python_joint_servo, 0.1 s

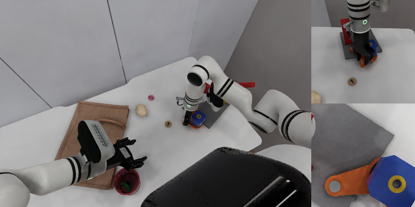R joints 42 111 -95 -68 30 97 150, 345 -210 53, -1 0 -100, -81 59 0, 29. L joints -27 -71 -63 -114 -93 54 217, 264 49 232, 9 -70 -71, -99 -12 0, 58. Camera 103 65 776, 45 -23 -86, -46 -89 0
right.servo_j([0.738, 1.930, -1.665, -1.188, 0.527, 1.687, 2.622])
right.gripper.move(0.029)
left.servo_j([-0.467, -1.235, -1.099, -1.997, -1.621, 0.935, 3.787])
left.gripper.move(0.058)

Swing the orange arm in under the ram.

right.servo_j([0.737, 1.918, -1.677, -1.188, 0.539, 1.679, 2.629])
right.gripper.move(0.028)
left.gripper.move(0.059)
